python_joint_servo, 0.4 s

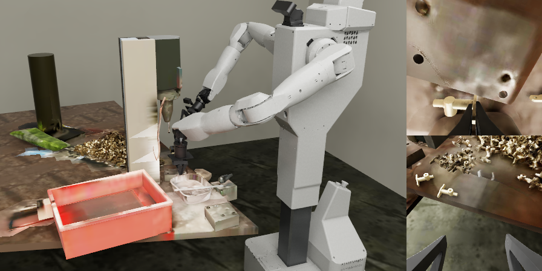R joints 13 -98 38 104 -78 17 9, 452 -494 137, 73 38 -57, 45 -89 -2, 60. L joints 71 16 -103 -68 24 51 47, 612 -43 46, 1 -4 -100, -100 -5 0, 4. Torso joints -226. Base. Head -6 56. Camera 1101 1683 888, -31 -89 -34, -94 33 0
right.servo_j([0.231, -1.702, 0.664, 1.809, -1.363, 0.297, 0.148])
right.gripper.move(0.060)
left.servo_j([1.234, 0.287, -1.798, -1.187, 0.427, 0.884, 0.827])
left.gripper.move(0.004)
torso.move(-0.226)
base.move(0.000, 0.000, 0.000)
head.move(-0.100, 0.979)

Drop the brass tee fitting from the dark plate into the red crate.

right.gripper.move(0.062)
left.servo_j([1.234, 0.287, -1.791, -1.187, 0.425, 0.881, 0.827])
left.gripper.move(0.000)
base.move(0.000, 0.000, 0.001)
